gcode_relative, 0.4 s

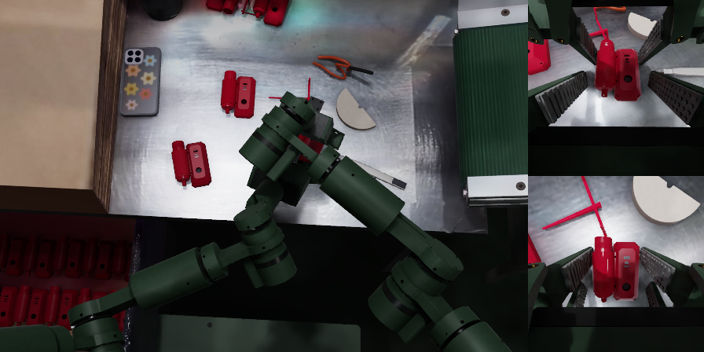R 561 -96 12, 29 -11 -95, -36 -93 0, 69. L 522 -80 16, 63 -24 -74, -36 -93 0, 85. Camera 68 -27 1157, 33 2 -95, 5 -100 0

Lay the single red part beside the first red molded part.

T1 G91 G1 X0.0 Y0.0 Z0.0 A0.0 B0.0 C0.0 S62.6
T2 G91 G1 X1.9 Y-1.2 Z-1.9 A0.1 B-0.1 C-0.1 S85.2
